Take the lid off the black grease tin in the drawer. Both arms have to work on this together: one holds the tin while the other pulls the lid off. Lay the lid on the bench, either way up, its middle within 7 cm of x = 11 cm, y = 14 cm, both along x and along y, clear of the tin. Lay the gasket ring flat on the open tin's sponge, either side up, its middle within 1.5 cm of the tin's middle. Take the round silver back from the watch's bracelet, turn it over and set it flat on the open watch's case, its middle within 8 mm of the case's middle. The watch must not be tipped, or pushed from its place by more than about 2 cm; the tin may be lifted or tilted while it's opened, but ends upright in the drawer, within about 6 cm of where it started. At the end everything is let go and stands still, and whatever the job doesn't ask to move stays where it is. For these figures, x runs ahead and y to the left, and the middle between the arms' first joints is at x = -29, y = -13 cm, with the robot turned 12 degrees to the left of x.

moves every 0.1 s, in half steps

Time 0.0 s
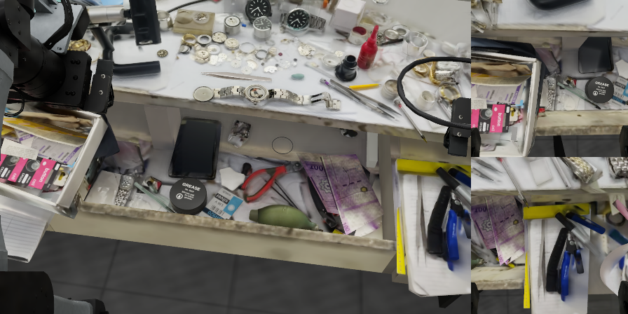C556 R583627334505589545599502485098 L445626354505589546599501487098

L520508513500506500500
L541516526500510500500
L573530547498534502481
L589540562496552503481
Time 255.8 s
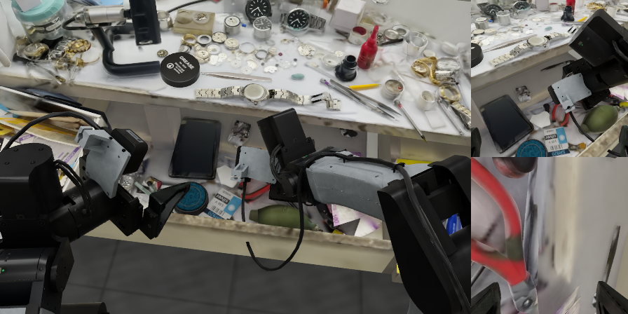C556 R527691369505579561511439578067 L475640335565529570573500432098

R499510516
R497504521
R496496525
R493490530
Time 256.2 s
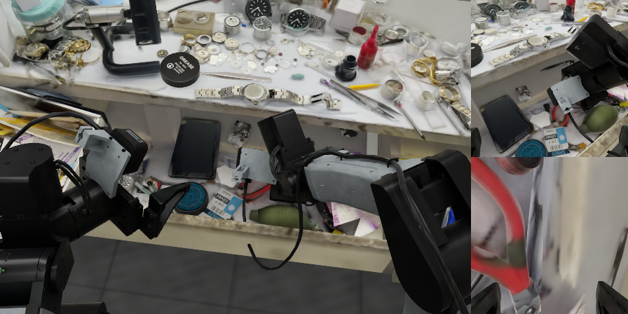C556 R528693370506580560510440579067 L475640335565529570573500432098

R493488532
R493492530
R492492528
R492490528
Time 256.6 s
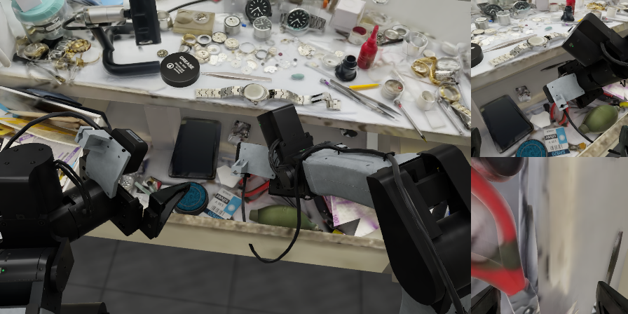C556 R527693373506580560510439579067 L475640335565529570573500432098

R493490521
R495490517
R496492513
R496492513
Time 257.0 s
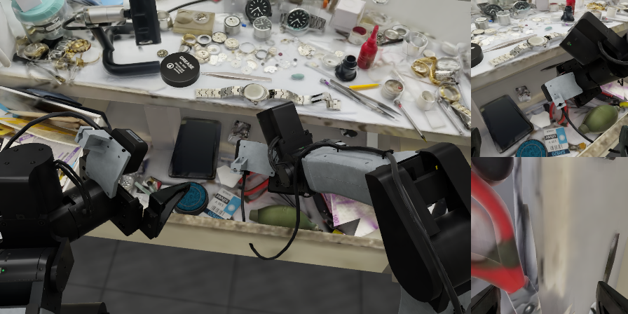C556 R527693374506579561511439579067 L475640335565529570573500432098

R496492513
R498494511
R499496504
hold
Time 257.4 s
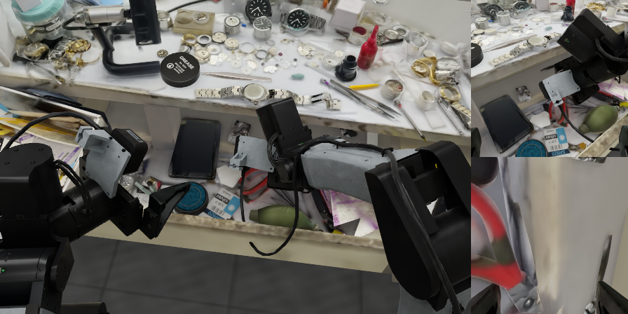C556 R527692375506579561511438578067 L475640335565529570573500432098

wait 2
R500498490
R501496480
R501488469
R504482461
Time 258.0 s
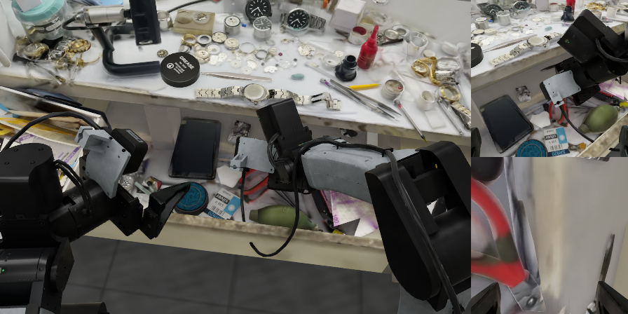C556 R527692374506579560511439579067 L475640335565529570573500432098

R502464453
R496450454
R488434453
R488430451
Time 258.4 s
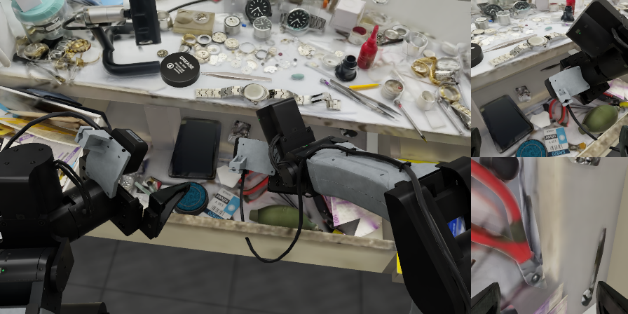C556 R526685369504579561510439579067 L475640335565529570573500432098

R491418447
R495404448
R496388450504506499500
R499386447504506499500
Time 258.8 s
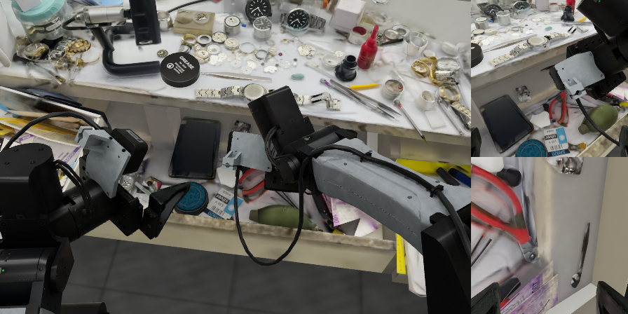C556 R523671363503579561510439578067 L475640335565529570573500432098

R502412453
R507436458499506496500
R511466468497506496500
R512482476497504496500
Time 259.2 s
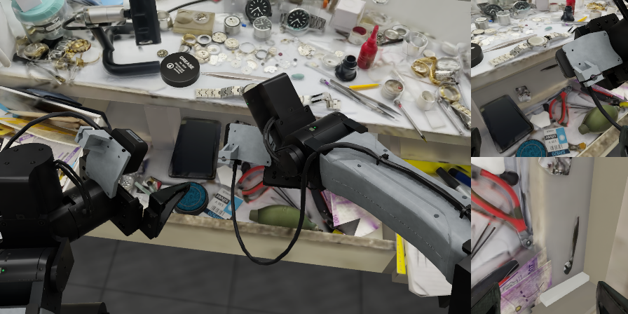C556 R522663359505580560510440579067 L475640335565529570573500432098

R510484484
R507478491504504501500
R503476493506504501500
R503476495509504503500
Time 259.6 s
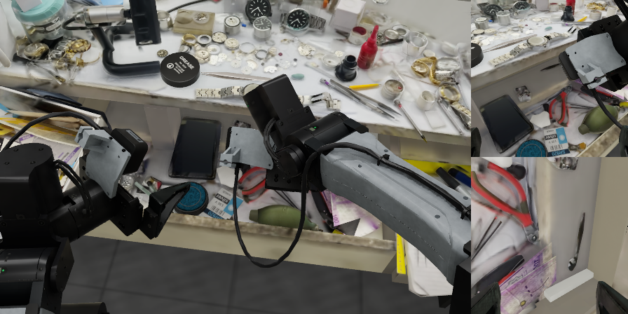C556 R523663358506581559510441580067 L475640335565529570573500432098

R501478496509502503500
R500484498
hold
R500506500
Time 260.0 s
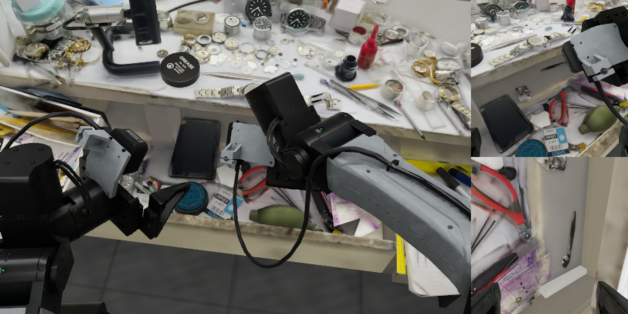C556 R523660358505578562511438578067 L475640335565529570573500432098

R500508500
R500508500
R500508500
R500508500
R500508500
R500508498
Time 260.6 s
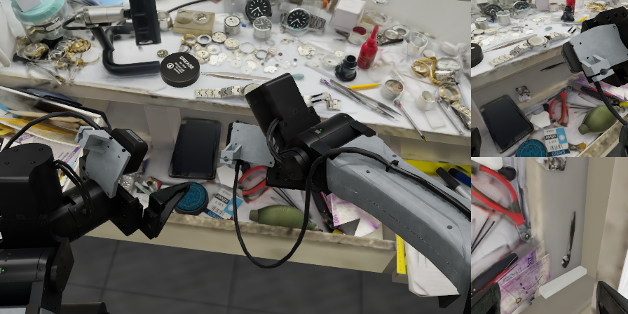C556 R523660358505578562512438577067 L475640335565529570573500432098

R500506500
R500504500
hold
hold
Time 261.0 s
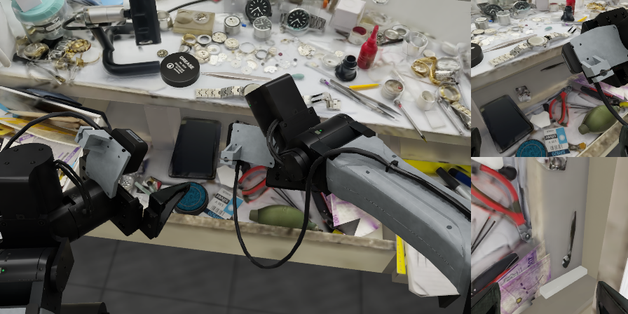C556 R523660358505578562511438577067 L475640335565529570573500432098

hold
hold
hold
hold
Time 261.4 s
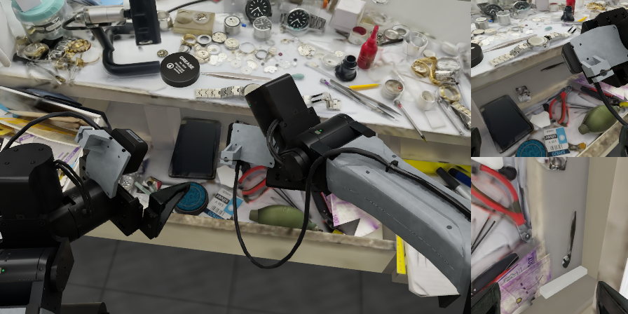C556 R523660358505578562511438577067 L475640335565529570573500432098

hold
hold
hold
hold
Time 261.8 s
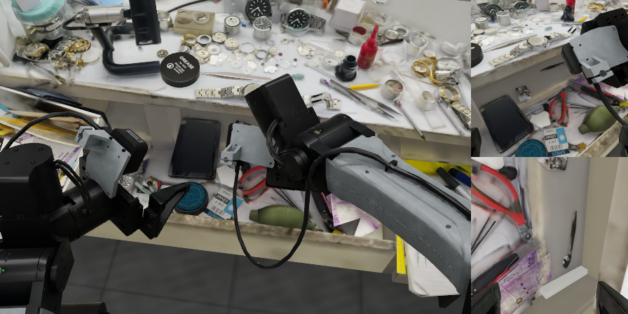C556 R523661358505578562511438578067 L475640335565529570573500432098

done
